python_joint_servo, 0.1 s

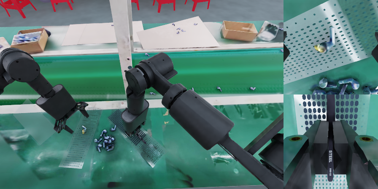R joints -25 112 46 -28 32 87 -6, 524 -9 41, 3 5 -100, 72 -70 -1, 4. L joints -137 -89 134 -65 -43 98 -97, 558 239 39, -10 -16 -98, 84 -55 0, 76. Torso joints 124. Base. Camera 308 -44 613, 58 1 -81, 1 -100 -1
right.servo_j([-0.441, 1.959, 0.798, -0.489, 0.560, 1.521, -0.106])
right.gripper.move(0.004)
left.servo_j([-2.386, -1.546, 2.338, -1.132, -0.748, 1.717, -1.699])
left.gripper.move(0.076)
torso.move(0.124)
base.move(0.000, 0.000, 0.000)

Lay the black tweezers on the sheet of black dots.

right.servo_j([-0.443, 1.959, 0.798, -0.487, 0.557, 1.516, -0.108])
right.gripper.move(0.000)
left.gripper.move(0.078)
